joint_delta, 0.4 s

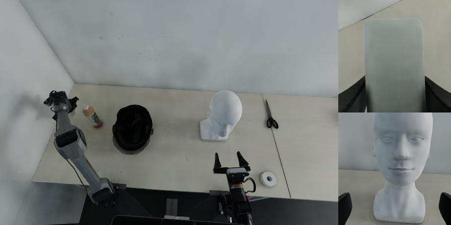R joints 7 1 1 -1 5 2, 187 -274 208, 99 12 -5, 12 -99 -1, 98. L joints 33 123 -109 11 62 -32, 408 603 134, 18 31 -93, 88 -48 1, 51. Camera -85 -1 1012, 52 2 -86, 6 -100 2

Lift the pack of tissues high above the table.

L490419497464505628460
